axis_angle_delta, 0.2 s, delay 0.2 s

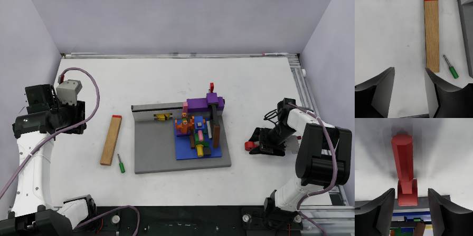R 262 -284 29, 1 22 -98, -99 10 1, 47. L 267 338 205, 63 -10 -77, -17 -99 -1, 44. Camera -168 9 954, 52 0 -86, -1 -100 0

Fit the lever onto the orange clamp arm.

right position: 0.4 0.2 -1.0; rotation: -0.15 -0.31 0.94 0.9; gripper: 4.8
left position: 0.0 0.0 0.0; gripper: 4.4
